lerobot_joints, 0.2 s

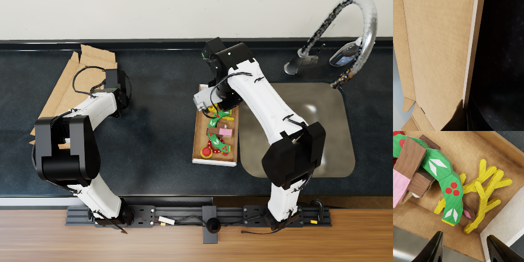R joints 26 120 110 -80 2 -92, 366 -84 123, 0 -4 -100, 89 46 -2, 39. L joints 2 116 68 -25 -42 25, 394 378 25, 18 68 -71, -21 -68 -70, 2. Camera 90 1 780, 26 1 -96, 0 -100 -1
{"right_j1.pos": 25.7, "right_j2.pos": 119.7, "right_j3.pos": 109.7, "right_j4.pos": -80.3, "right_j5.pos": 2.3, "right_j6.pos": -91.9, "right_grip.pos": 41, "left_j1.pos": 2.4, "left_j2.pos": 115.9, "left_j3.pos": 67.6, "left_j4.pos": -25.3, "left_j5.pos": -42.2, "left_j6.pos": 24.8, "left_grip.pos": 3}

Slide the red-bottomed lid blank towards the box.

{"right_j1.pos": 25.7, "right_j2.pos": 119.7, "right_j3.pos": 109.7, "right_j4.pos": -80.3, "right_j5.pos": 2.3, "right_j6.pos": -91.9, "right_grip.pos": 40, "left_j1.pos": 1.6, "left_j2.pos": 115.9, "left_j3.pos": 67.3, "left_j4.pos": -24.7, "left_j5.pos": -42.5, "left_j6.pos": 23.8, "left_grip.pos": 0}
